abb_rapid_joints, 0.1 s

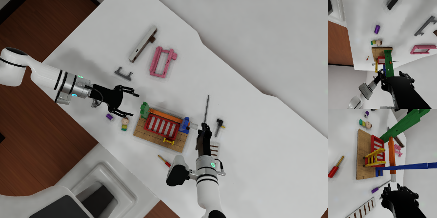R joints 36 92 23 73 -8 -14 -183, 429 -95 90, 57 42 -71, 66 28 70, 30. L joints -30 -72 -4 -72 -36 -38 -18, 324 132 153, 40 -76 -51, 89 45 1, 61. Camera 319 -14 843, 9 9 -99, 68 -73 0
T_ROB_R: MoveAbsJ [35.5,92.5,22.6,72.6,-7.7,-14.0,-183.0], vmax, fine, tool0;
T_ROB_R: g_MoveTo 29.5;
T_ROB_L: MoveAbsJ [-30.1,-72.4,-4.3,-71.9,-35.6,-38.4,-18.1], vmax, fine, tool0;
T_ROB_L: g_MoveTo 60.8;

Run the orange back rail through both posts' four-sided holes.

T_ROB_R: g_MoveTo 29.7;
T_ROB_L: MoveAbsJ [-30.1,-74.1,-4.1,-70.4,-35.5,-38.7,-18.2], vmax, fine, tool0;
T_ROB_L: g_MoveTo 61.3;
